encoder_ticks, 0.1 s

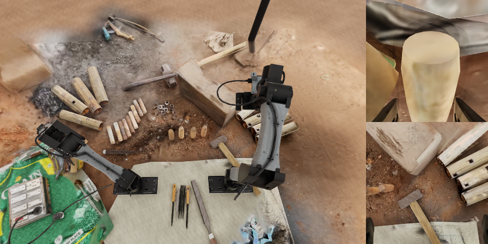R joints -13 76 98 -85 -5 -10, 268 -280 403, 45 -2 -89, -3 -100 0, 98. L joints 60 141 100 -51 11 -83, 244 596 27, 14 -14 -98, 59 80 -3, 49. Camera -158 -1 1064, 46 0 -89, -2 -100 0
1894,2918,3162,1080,1991,1929,98,2735,3657,3187,1462,2170,1104,49

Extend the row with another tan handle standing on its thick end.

1894,2918,3162,1080,1991,1929,98,2729,3657,3187,1463,2170,1108,48
